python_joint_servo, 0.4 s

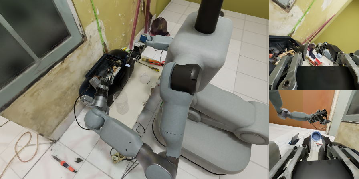R joints -58 60 14 99 30 7 -76, 333 23 301, -8 100 4, 98 7 17, 30. L joints 83 -43 -43 -107 -73 37 58, 379 163 364, 37 -93 8, -69 -22 69, 57. Camera 7 528 921, 26 -47 -84, -87 -48 0
right.servo_j([-1.020, 1.049, 0.236, 1.731, 0.529, 0.122, -1.326])
right.gripper.move(0.030)
left.servo_j([1.449, -0.758, -0.750, -1.875, -1.270, 0.638, 1.007])
left.gripper.move(0.057)

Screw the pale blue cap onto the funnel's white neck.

right.servo_j([-0.906, 1.041, 0.145, 1.695, 0.679, 0.186, -1.353])
right.gripper.move(0.015)
left.servo_j([1.421, -0.676, -0.612, -1.873, -1.402, 0.608, 1.059])
left.gripper.move(0.056)
